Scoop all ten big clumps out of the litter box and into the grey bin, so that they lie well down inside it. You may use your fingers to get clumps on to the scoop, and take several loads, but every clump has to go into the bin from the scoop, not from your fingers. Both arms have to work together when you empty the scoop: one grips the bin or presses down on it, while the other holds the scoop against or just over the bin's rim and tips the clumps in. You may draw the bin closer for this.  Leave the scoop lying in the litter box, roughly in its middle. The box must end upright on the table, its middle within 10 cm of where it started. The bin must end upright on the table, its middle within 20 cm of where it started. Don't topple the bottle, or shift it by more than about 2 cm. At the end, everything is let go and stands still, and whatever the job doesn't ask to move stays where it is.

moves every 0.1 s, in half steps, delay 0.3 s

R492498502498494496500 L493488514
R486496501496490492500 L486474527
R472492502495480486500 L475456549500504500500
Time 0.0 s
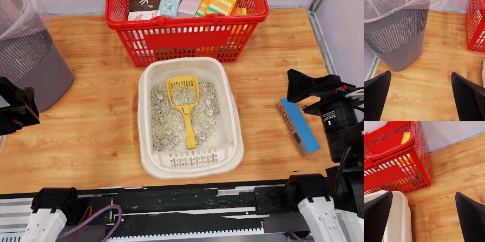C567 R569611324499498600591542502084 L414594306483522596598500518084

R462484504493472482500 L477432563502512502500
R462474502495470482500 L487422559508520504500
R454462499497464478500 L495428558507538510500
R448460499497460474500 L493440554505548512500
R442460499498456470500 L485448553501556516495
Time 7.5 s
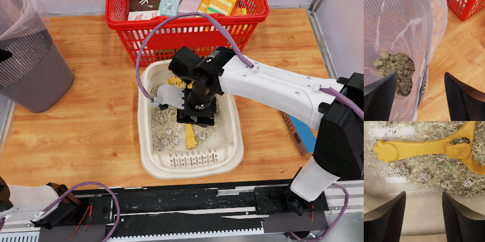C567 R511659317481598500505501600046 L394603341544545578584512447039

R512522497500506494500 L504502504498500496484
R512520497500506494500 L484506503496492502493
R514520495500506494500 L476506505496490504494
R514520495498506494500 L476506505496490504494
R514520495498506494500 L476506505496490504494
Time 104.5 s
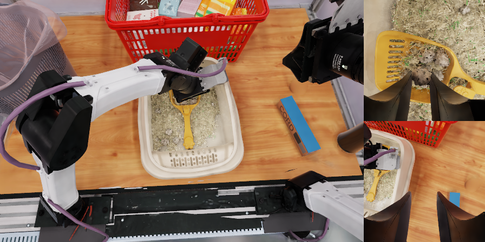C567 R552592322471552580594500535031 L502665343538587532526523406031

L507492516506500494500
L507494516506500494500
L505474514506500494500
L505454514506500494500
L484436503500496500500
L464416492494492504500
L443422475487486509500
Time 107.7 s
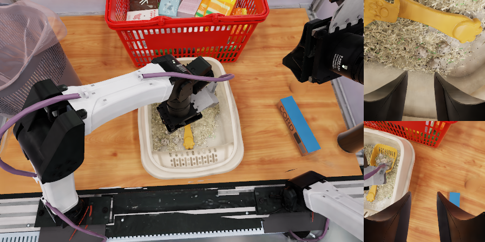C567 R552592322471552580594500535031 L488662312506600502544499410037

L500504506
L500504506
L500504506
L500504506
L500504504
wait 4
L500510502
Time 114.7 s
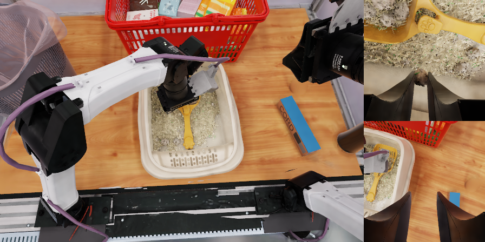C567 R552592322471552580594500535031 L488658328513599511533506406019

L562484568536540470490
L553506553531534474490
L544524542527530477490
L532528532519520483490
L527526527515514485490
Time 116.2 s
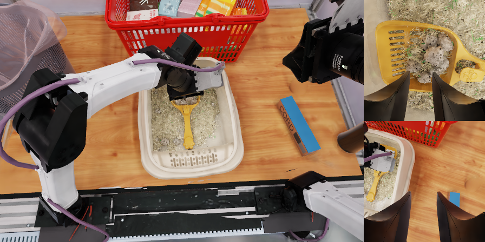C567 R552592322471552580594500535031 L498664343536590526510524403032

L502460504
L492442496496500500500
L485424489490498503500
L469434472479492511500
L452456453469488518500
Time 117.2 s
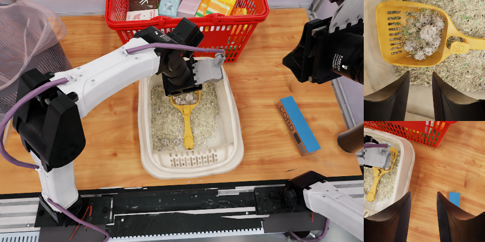C567 R552592322471552580594500535031 L493655338527595516513513402032

L488494393471488516505
L488494387471488518500
L482496389471488518500
L480494399473488517500
L481490415477488513500
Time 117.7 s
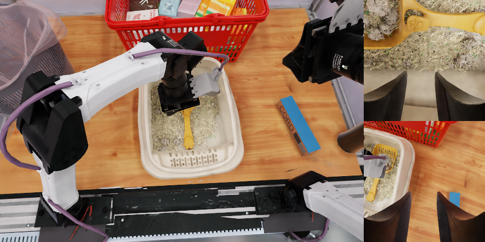C567 R552592322471552580594500535031 L489657321513599498520496402039

L482496433481490509500
L485500447486492505500
L488502455488494503500
L494500462492494502500
L498498466494496500500
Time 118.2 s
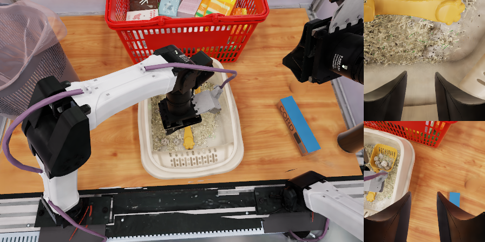C567 R552592322471552580594500535031 L487659310504599488525487404039

L498500472
L499502480
L503504486
L505502488
L503498488
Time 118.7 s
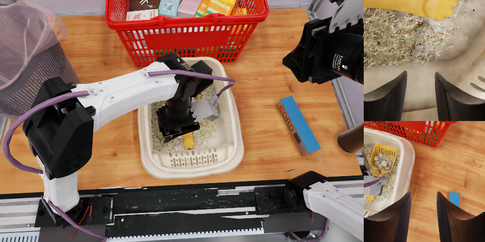C567 R552592322471552580594500535031 L485663305500599483528483405039

L503494488
L503492488
L501492486
L501492486
L501490488
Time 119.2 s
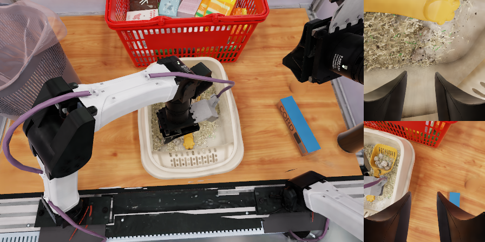C567 R552592322471552580594500535031 L485664305501599484528484405039

L503488490
L502488492
L502488492
L502488492
L502488492
L502488492
L502488492
L502488494
L500490496
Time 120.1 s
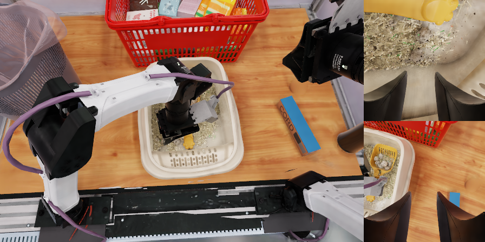C567 R552592322471552580594500535031 L485664304501598482528483406039

L500494498
hold
hold
hold
L496512500
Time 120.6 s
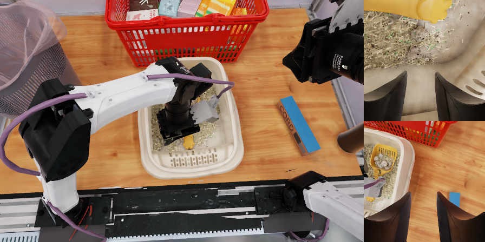C567 R552592322471552580594500535031 L486663303503598483528483406039

L496524502
L494546504
L498560508
L499554510
L503554512
L505556512
L501558510
L498558506
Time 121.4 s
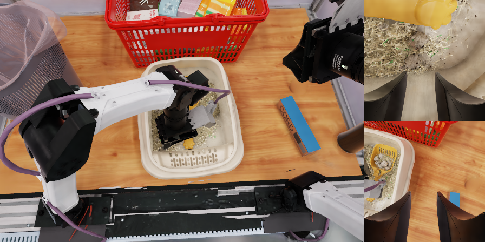C567 R552592322471552580594500535031 L485669302503598483528482406039

L498552506
L500540506
L500532506
L498528506
L498514506
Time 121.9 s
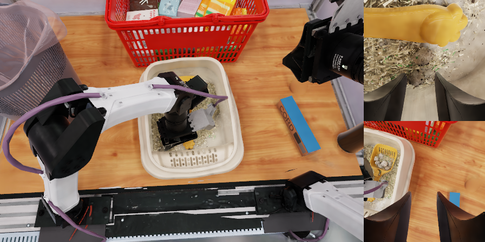C567 R552592322471552580594500535031 L485674303504599484528483405039

L498502506
L498502506498500502460
L498502508498500502460
L500502508498500502475
L502502508498500502479
L502502506498502502479
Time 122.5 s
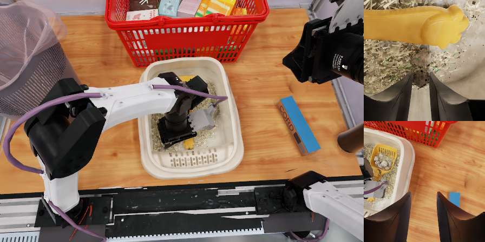C567 R552592322471552580594500535031 L485675303504599484528483405023

L502502508498502502479
L502502508
L502502508
L502504508
L502504508
L501504510
L501504510
L501504510
L502504508
L502504508
L502504506
L500506506
L500506506
L500506506
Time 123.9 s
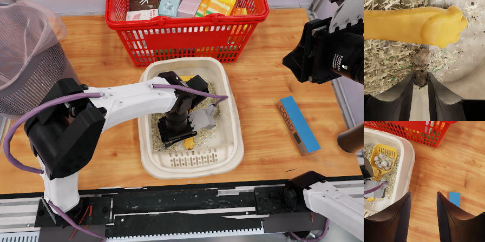C567 R552592322471552580594499535031 L485674303504599484528483405021

L498506506
L498508504
L498508504
L498508504
L498508504
L498508504
L498506504
L498506504
L498506504
L498504504
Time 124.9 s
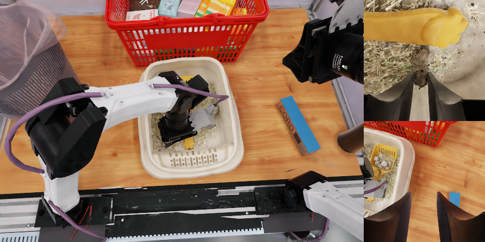C567 R552592322471552580594499535031 L486674303504599483527483405021

L498504504
L498504504
L498488502
L498472502
L498438504
L498410502
L496390506502500498490
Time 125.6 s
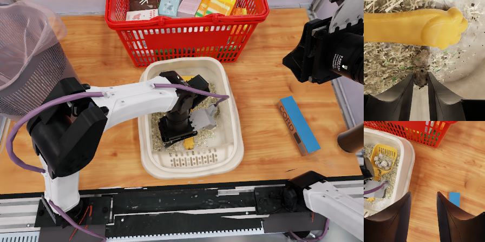C567 R552592322471552580594499535031 L486674303504598483527483405021

L494380508504500496490
L492402532515500491490
L493430554523500485490
L494462578531500480490
L499478596539502476490
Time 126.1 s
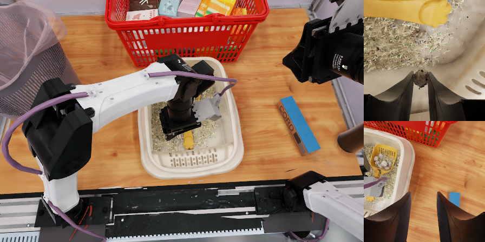C567 R552592322471552580594499535031 L488660305505599484527483405021

L505486582535502480490
L509490589539504478490
L515492595543504476490
L509492583537502480490
L517486593541502476490
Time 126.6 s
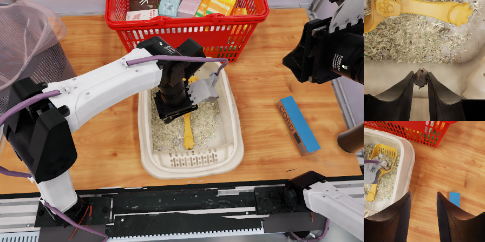C567 R552592322471552580594499535031 L488654317517599498526494404021

L524482601546502472490
L521484585541502476490
L537484586539500478490
L555484587539500478490
L564484584537500478490
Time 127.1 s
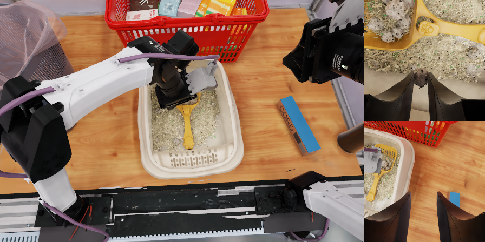C567 R552592322471552580594499535031 L490656328527596512524505403021

L568508582533500482490
L570530578531498484490
L555540565525498487490
L539540548523498489490
L526520533519498491490
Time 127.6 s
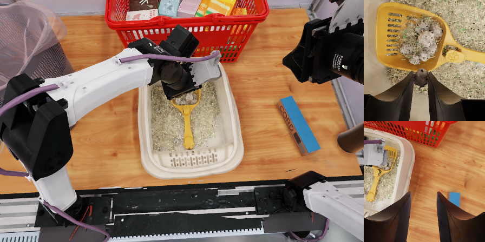C567 R552592322471552580594499535031 L497657339536590525525516405021

L517512523514498495490
L513506519512498497514
L511506517510498497514
L509506515510498499513
L507508512508498498500
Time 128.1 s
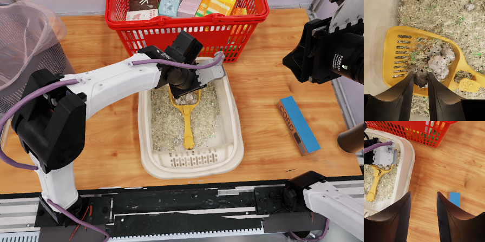C567 R552592322471552580594499535031 L501662344540587530526521406021

L507508510508498498500
L507508510508498498500
L507508510508498498500
L506490508506498500500
L504472508506498500500
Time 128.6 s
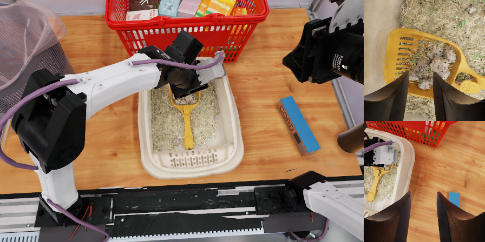C567 R552592322471552580594499535031 L501662345540586531526522406034

L490458497498492504500
L477442489490486505500
L459448476479476509500
L442462463471468510500
L437478442463462514500
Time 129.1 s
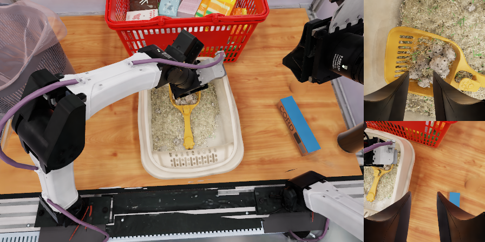C567 R552592322471552580594499535031 L501661344539587530526521406034

L436480432461458514500
L458476424461458514500
L477474415463458512500
L492472429473466509500
L500480422471468508506
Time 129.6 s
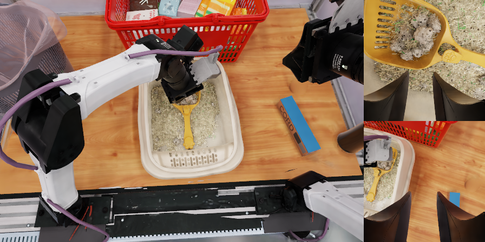C567 R552592322471552580594499535031 L493659335526595517539506408034

L507484410469468508506
L508484424474470507505
L510488422473470509500
L508490428473470509500
L508490430473472509500
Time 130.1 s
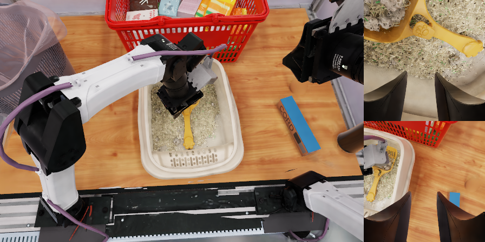C567 R552592322471552580594499535031 L492658321517599504555494417039

L507492448480478507500
L504504460484482505500
L504514470488486503500
L503520474490488503500
L501526474490490505500
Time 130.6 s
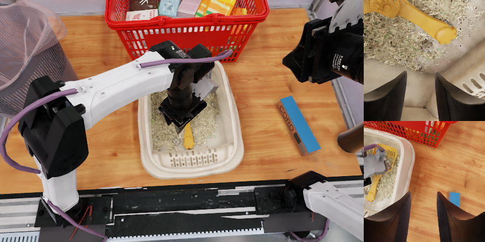C567 R552592322471552580594499535031 L493657309512599492567486427040

L501526478490492503500
L503528484492494504500
L503528488494494502500
L500530492496496502500
L500528492
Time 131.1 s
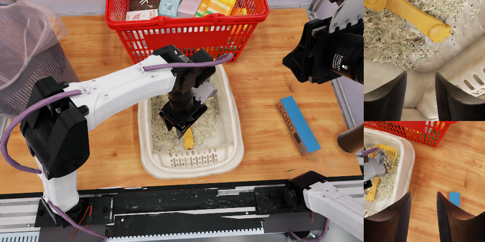C567 R552592322471552580594499535031 L493659306512599489570484430040

L502522494
L502518494
L502514494
L500512492
L500512492
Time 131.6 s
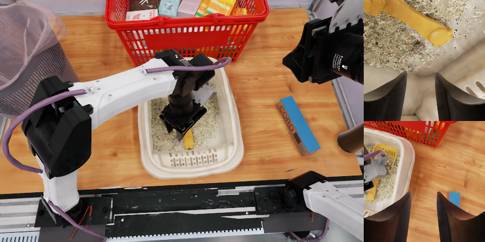C567 R552592322471552580594499535031 L493661306512599488570484431040

L498512492
L498512492
L498512492
L498512492
L498512492
L498510492
L500506494
L502502496
hold
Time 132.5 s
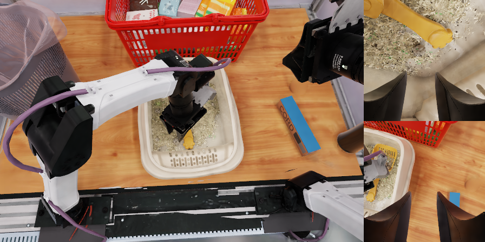C567 R552592322471552580594499535031 L493662306511599488571483431040

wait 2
L500512500
L500524500
L500548498
L502560498
L504550500
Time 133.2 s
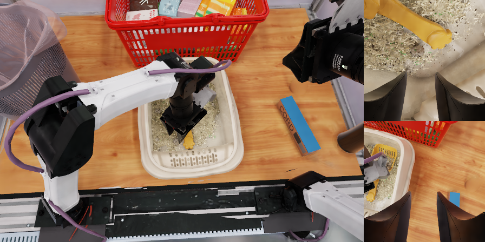C567 R552592322471552580594499535031 L494664305511599487571483432040

L508544504
L510536509
L508532508
L506530506
L504528504
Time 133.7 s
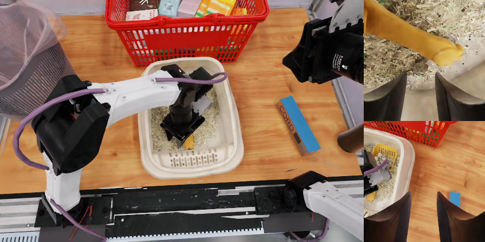C567 R552592322471552580594499535031 L493673304510599486571483432040

L504528504
L504528504
L504528504
L504514504
L504502504
L504502504502500498460
L504502504502500498460
L504502504502500498474
L502502502500500500480
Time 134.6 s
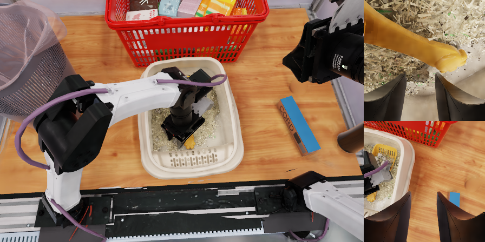C567 R552592322471552580594499535031 L493675304510599487571483432026

L502502502500500500480
L502502502500500500480
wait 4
L502484502
L500468502
L502430502
L502392502
L500372508506500498490
L491366510510500499490
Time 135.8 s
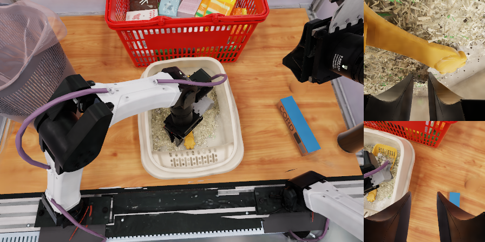C567 R552592322471552580594499535031 L494674305510599487571483432021

L480392527522500497490
L473414551536502498490
L470440574548502499490
L473456593558504497490
L476464607564506496490
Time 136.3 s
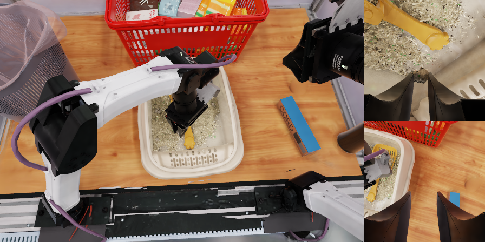C567 R552592322471552580594499535031 L496660308512599490571485431021

L476468617568506494490
L479466625571506492490
L485462629573506490490
L507460627573504490490
L529458626571504490490
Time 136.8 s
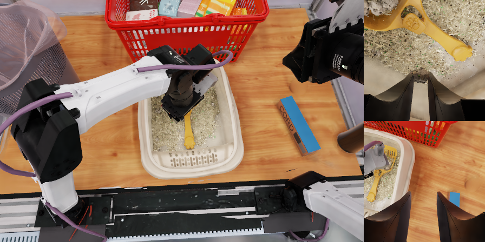C567 R552592322471552580594499535031 L492658321512598518569505427021

L536454608561502491490
L545474597552502493490
L547500587546500497490
L540506568536500498490
L529510550528500498490
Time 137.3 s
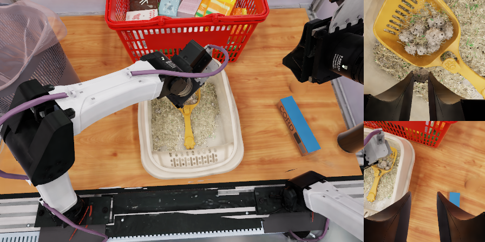C567 R552592322471552580594499535031 L496657338518587546568523430021

L516502539524500495490
L508490534522498495490
L501490526518498499490
L499486522514498499514
L499484518512498501514
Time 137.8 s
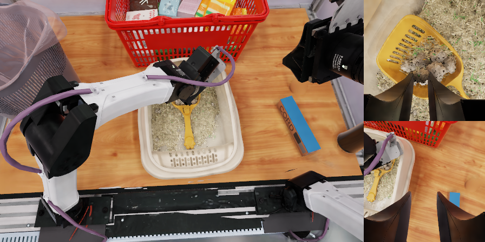C567 R552592322471552580594499535031 L501664343519582554567530432021

L497484516512498501513
L497486514510500501500
L499488510508500498500
L499486510508500498500
L499486510508500498500
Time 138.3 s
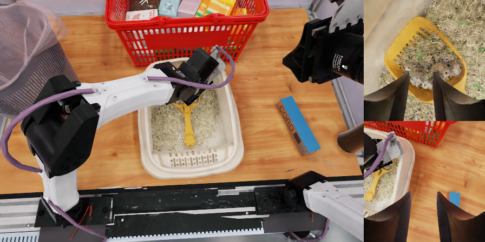C567 R552592322471552580594499535031 L501664345518580557568532434033

L499468510508500498500
L499450510508500498500
L500428504508494496500
L500406498508488492500
L503408486511474485500
L501418474513462477500
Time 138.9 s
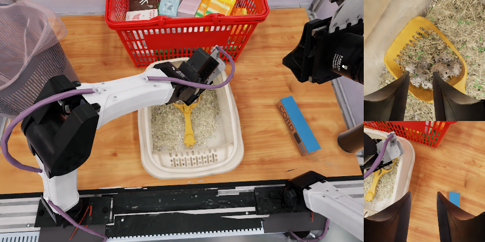C567 R552592322471552580594499535031 L501664345518581556567532433033

L496428466516452473500
L492440464516446471500
L484452463514442473506
L482458465514440473506
L480458467514438473505
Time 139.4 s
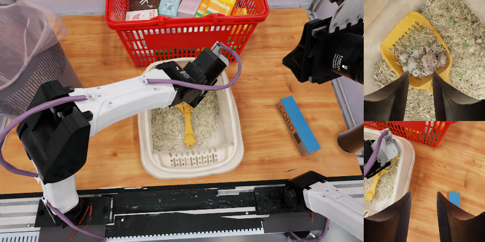C567 R552592322471552580594499535031 L504658339516580558577527442033

L480456465516438471500
L480452467516438471500
L478454467518438471500
L478460469516442473500
L476466471515444475500
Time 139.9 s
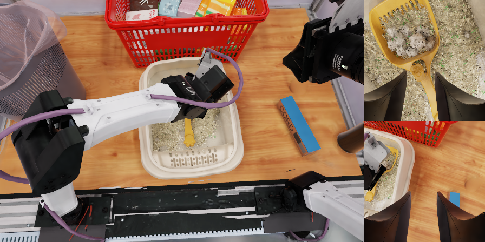C567 R552592322471552580594499535031 L504658329507577563595515471039

L475478485515456481500
L474484497515466487500
L474488507514476493500
L477484511514482495500
L483482513516488497500
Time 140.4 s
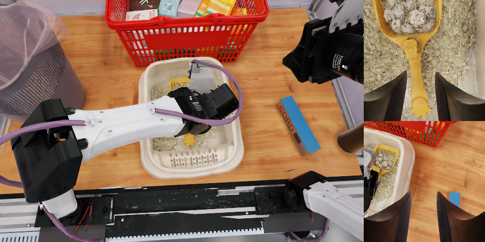C567 R552592322471552580594499535031 L505659322500576565600504495039

L485484513516490497500
L489486515516492497500
L491488516514494497500
L493486518514494497500
L491482518514494499500
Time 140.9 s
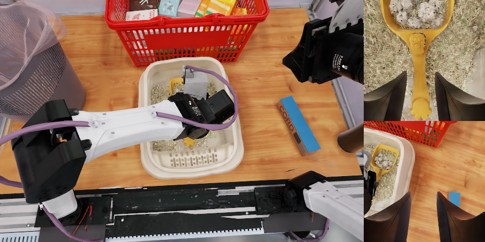C567 R552592322471552580594499535031 L503662320497576565600503502039

L491480518514494499500
L489480517514494501500
L489480517514494501500
L489480515514494501500
L489480515514496501500
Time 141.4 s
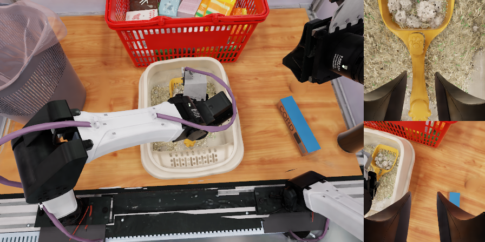C567 R552592322471552580594499535031 L503663320498575566600501502039

L487480515514496501500
L487480515512496501500
L487478515512496501500
L489476515512496501500
L489476515512496501500
L489476515512496501500
L489476515514496501500
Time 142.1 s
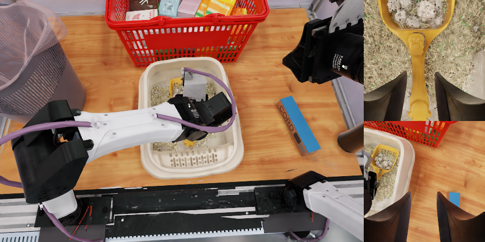C567 R552592322471552580594499535031 L503663320498575566600501502039

L489476515512496501500
L489478515512496501500
L491478514510496501500
L491478514510496501500
L491478514510496501500
L491478514510496501500
L491478514510496501500
L493480512510496501500
L496482508508498498500
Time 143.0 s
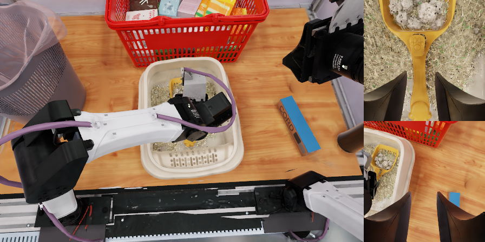C567 R552592322471552580594499535031 L503663321497574567600501503039

L498484506
L500486502
L500486502
L500488500
L500488500
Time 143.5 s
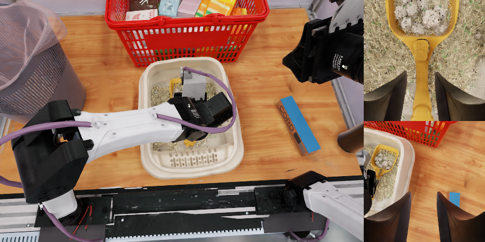C567 R552592322471552580594499535031 L502662322495572569600503504039

L500498500498500496500
L500506500
L500524502492500496500
L502538500490502495500
L504542498488502495500
L502550498488502497500
L502552498488502499500
L502552498488502499500
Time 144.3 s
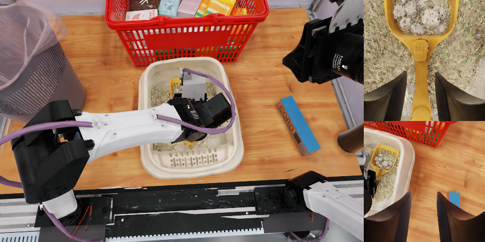C567 R552592322471552580594499535031 L502664322496572569600501504039

L500546498490502499500
L500542498492502500500
L500542498492502500500
L500538498492502500500
L500532496492502502500
